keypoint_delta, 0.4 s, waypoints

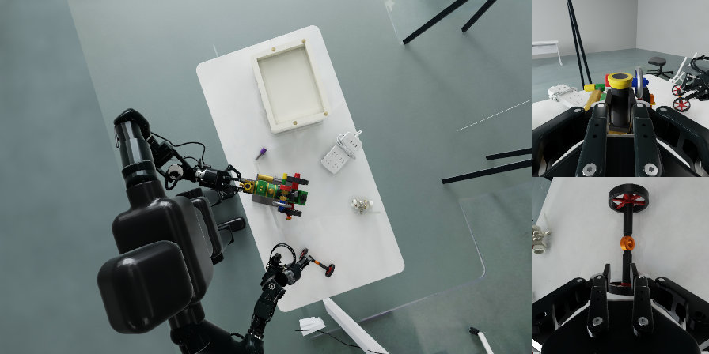R 183 1350 -307, 61 77 21, -42 53 -74, 30. L -72 1175 13, 98 4 -22, -22 2 -98, 21. Camera 1414, 0 100 4, 100 0 0

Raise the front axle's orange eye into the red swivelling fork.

R500500500501498503497503497 L497501478514501564498503524
